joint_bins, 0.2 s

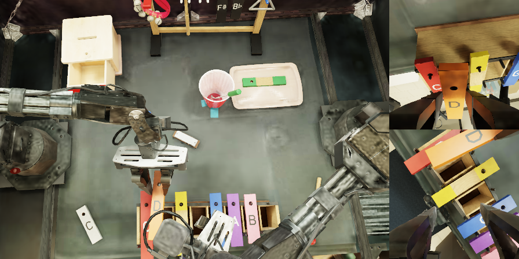R joints 35 31 -38 -23 85 65, -252 24 210, 20 37 -91, 87 -49 0, 60. L joints -2 3 13 -37 72 -73, -141 95 184, -57 -5 -82, -11 -98 14, 28. Camera -201 6 854, 28 0 -96, -6 -100 -1

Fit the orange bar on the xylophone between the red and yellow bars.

128 128 128 128 128 128 254 123 135 125 126 129 113 0
